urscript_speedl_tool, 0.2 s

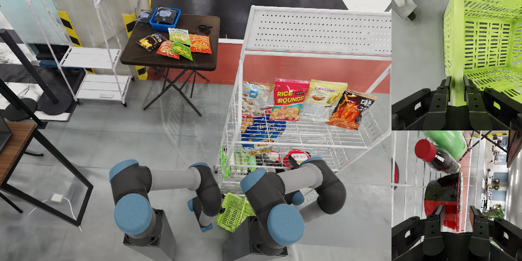R 594 1384 655, -15 32 93, -4 -95 32, 38. L 209 1661 409, 34 93 -17, 83 -38 -41, 17. Camera 1849, 2 83 56, 100 -2 0

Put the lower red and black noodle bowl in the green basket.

speedl(in_tool([0.002, 0.001, 0.001, 0.00, 0.00, 0.00]), a=5) # right
rq_move(140) # right
speedl(in_tool([0.000, 0.000, 0.000, 0.00, 0.00, 0.00]), a=5) # left
rq_move(254) # left
